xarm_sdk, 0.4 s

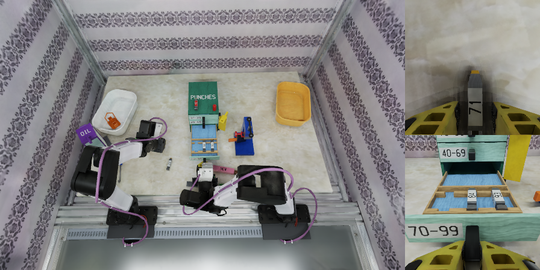R 196 8 62, 99 1 -17, 1 -100 0, 12. L 327 228 16, 50 -11 -86, -20 -98 0, 28. Camera -162 3 957, 49 1 -87, -1 -100 -2
right.set_servo_cartesian([196.4, 8.4, 62.5, -178.8, -80.5, -0.8])
right.set_gripper_position(109)
left.set_servo_cartesian([327.3, 228.5, 16.4, 179.8, -30.8, -11.7])
left.set_gripper_position(256)

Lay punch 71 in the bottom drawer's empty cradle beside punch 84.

right.set_servo_cartesian([196.3, 8.4, 62.5, -179.1, -80.5, -0.5])
right.set_gripper_position(0)
left.set_servo_cartesian([327.5, 228.5, 18.8, 179.8, -30.7, -11.6])
left.set_gripper_position(0)
